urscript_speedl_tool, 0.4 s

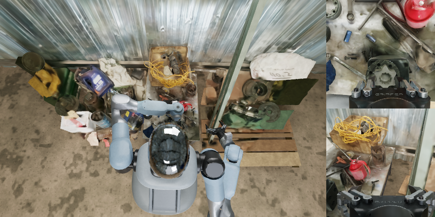R 365 1136 311, -18 59 79, 97 -2 23, 104. L 90 1249 342, 1 100 0, 100 -1 4, 42. Camera 1388, 0 94 35, 100 0 0

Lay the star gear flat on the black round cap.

speedl(in_tool([0.000, 0.000, 0.000, 0.00, 0.00, 0.00]), a=5) # right
rq_move(0) # right
speedl(in_tool([-0.001, -0.001, -0.041, 0.00, 0.00, 0.00]), a=5) # left
rq_move(206) # left
